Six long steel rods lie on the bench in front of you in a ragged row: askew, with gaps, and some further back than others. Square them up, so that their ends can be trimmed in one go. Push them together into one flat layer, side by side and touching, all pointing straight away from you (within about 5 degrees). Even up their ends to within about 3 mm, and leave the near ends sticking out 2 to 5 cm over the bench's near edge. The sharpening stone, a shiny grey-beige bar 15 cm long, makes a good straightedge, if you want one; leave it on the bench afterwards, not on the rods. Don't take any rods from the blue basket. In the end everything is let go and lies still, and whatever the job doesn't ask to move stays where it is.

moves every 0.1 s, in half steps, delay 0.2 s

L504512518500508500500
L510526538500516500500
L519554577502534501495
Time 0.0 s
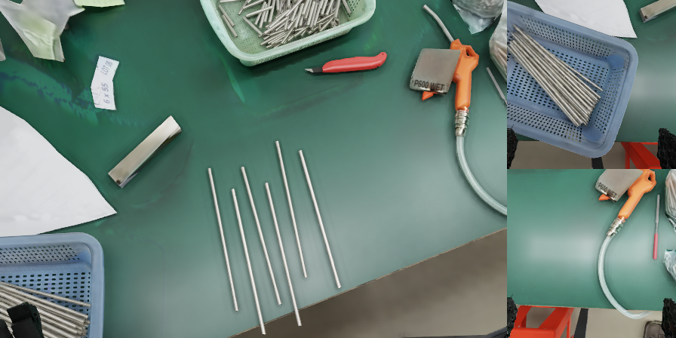C574 R589658311481590540593503537094 L424657251484589544593499537094

L526574609502550501495
L531586637506560502492
L535584651510566502495
L538582654515568501493
L540580655515570501495
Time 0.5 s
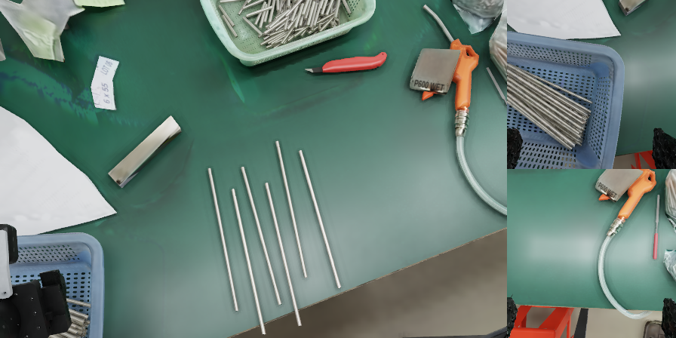C574 R589658311481590540593503537094 L429673268496591542599499512086

L540582653515572499493
L542578654515572499495
L543566658520574499493
L545558659522574499495
L548560649520574499493
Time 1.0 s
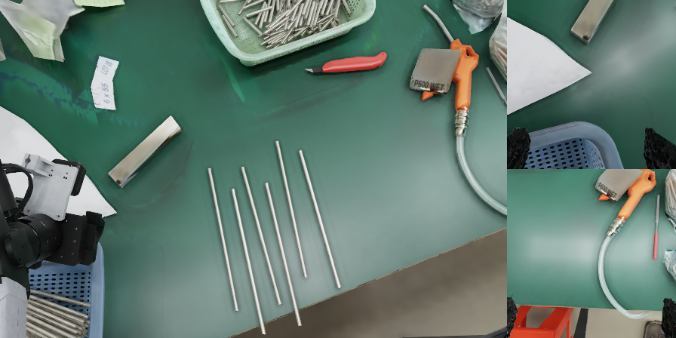C574 R589658311481590540593503537094 L435695295514591539596496472075

L550566639516572497495
L545554604512560496500
L543542569506548494500
L537520522498532493500
L530504500496522492500
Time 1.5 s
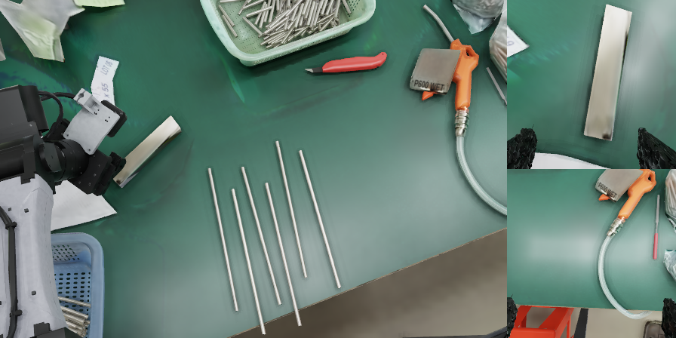C574 R589658311481590540593503537094 L440709323526588540580504440069

L528500487495514492500
L527504484493512489500
L524504487493510489500
L524504487495508490500
L520506492495506492500
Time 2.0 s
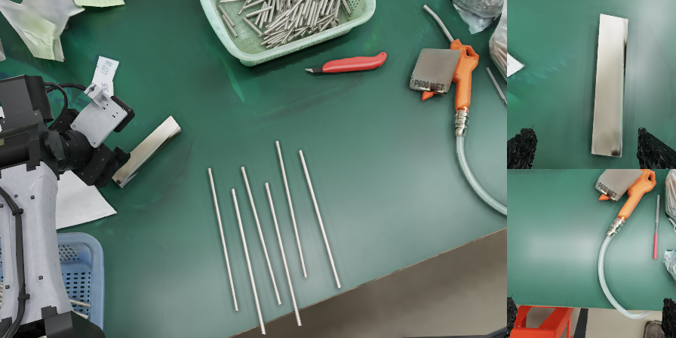C574 R589658311481590540593503537094 L441708324529587539575504434069

L515508493496504494500
L510508495
L503504497
hold
hold
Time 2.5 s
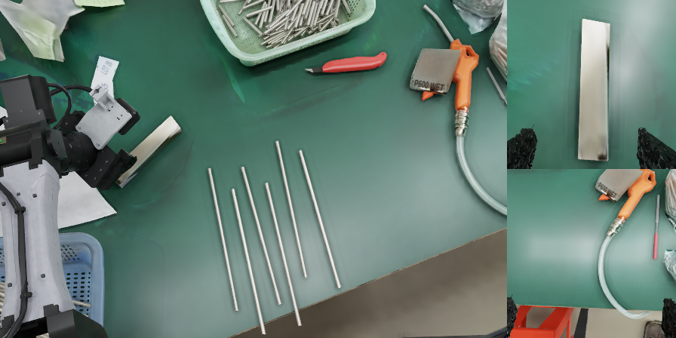C574 R589658311481590540593503537094 L444709323534587536573500432069

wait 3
L511518510
L524534521
L537558533
L546576544499500502500
L532574541
L515562535503496503500
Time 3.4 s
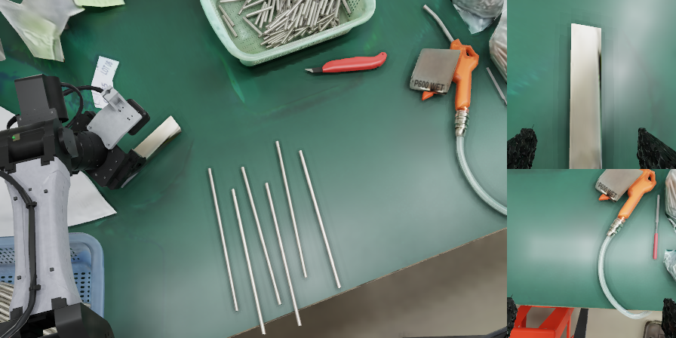C574 R589658311481590540593503537094 L449715325536587533571497430069

L495542530507492505495
L487538523509492505495
L485530518507492505500
L486520516507492505500
L484504520507492505500
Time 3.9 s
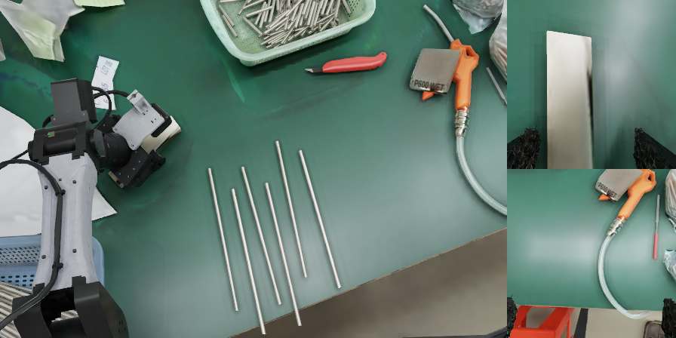C574 R589658311481590540593503537094 L453726327537588531570496429064

L485502518507492505500
L484502515505492504500
L484502514504492506500
L488502510502494505500
L492504505
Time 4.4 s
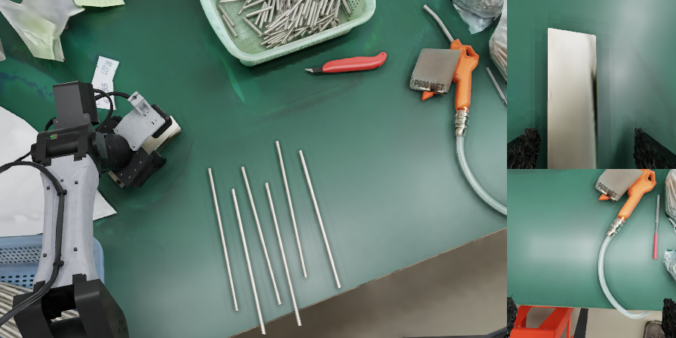C574 R589658311481590540593503537094 L453726329536587534571498430064

L493502502
L496502501
hold
hold
hold
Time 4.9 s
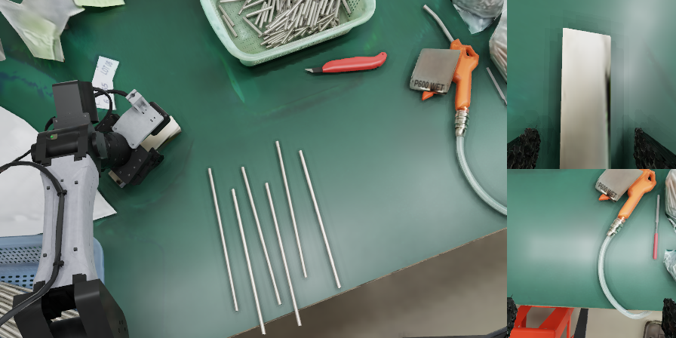C574 R589658311481590540593503537094 L452726330534587535573500431064

L503502499500500500460
L503502499500500500460
L501502498500500500460
L500500500500500500470
L500500500500500500470
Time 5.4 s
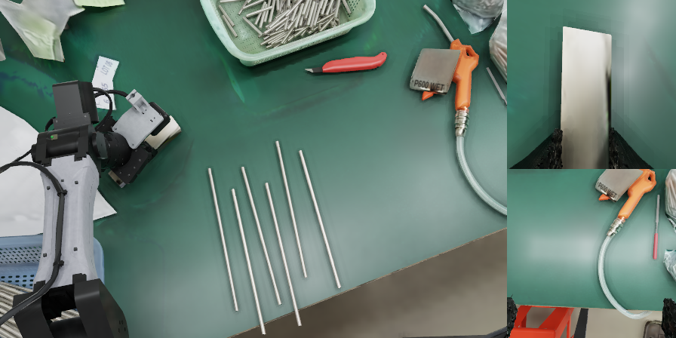C574 R589658311481590540593503537094 L452726330534587535573500431031

L501500498500500500470
L500478500500494500490
L500456500500490500490
L502432488500478500490
L504410476500466500490
L510408455502454501490
L513406447506448502490
L518408449513446505490
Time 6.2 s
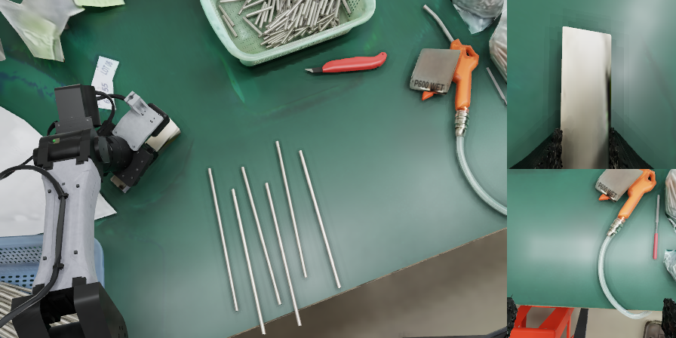C574 R589658311481590540593503537094 L452726324530589534581495441032

L519410460521444506490
L518412468526444505490
L517412472530442506490
L513414475530442506490
L512416472530440506490
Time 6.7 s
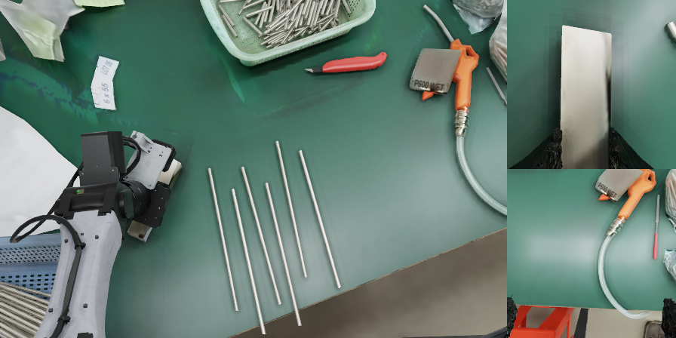C574 R589658311481590540593503537094 L458724305516593534595495470031

L513422475530440506490
L513428477530440506490
L515444488528444506490
L516458497528446504490
L519476513526450503490
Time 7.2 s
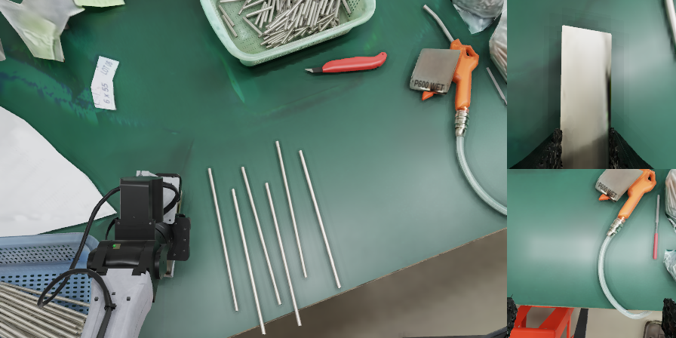C574 R589658311481590540593503537094 L463723291500593538600500501031

L520486522526454503490
L523492530526458503490
L528506527523460502490
L540506525519470500490
L551506523515480501490
